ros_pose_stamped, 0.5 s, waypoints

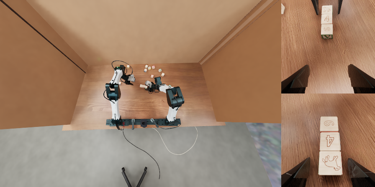R 400 -45 22, 22 70 -68, 95 -30 0, 61. L 439 115 80, -12 -65 -75, -96 26 -7, 61. Camera 27 36 906, 32 -1 -95, -1 -100 1
right_pose: {position: {x: 0.3998, y: -0.0449, z: 0.0216}, orientation: {x: -0.740, y: -0.541, z: -0.321, w: 0.237}}
right_gripper: {position: 0.0607}
left_pose: {position: {x: 0.4388, y: 0.1146, z: 0.0801}, orientation: {x: 0.557, y: -0.752, z: 0.240, w: 0.258}}
left_gripper: {position: 0.0610}

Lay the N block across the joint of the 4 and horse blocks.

right_pose: {position: {x: 0.4062, y: -0.0452, z: 0.0489}, orientation: {x: -0.732, y: -0.545, z: -0.338, w: 0.228}}
right_gripper: {position: 0.0619}
left_pose: {position: {x: 0.4498, y: 0.1939, z: 0.1074}, orientation: {x: 0.589, y: -0.773, z: 0.186, w: 0.142}}
left_gripper: {position: 0.0620}
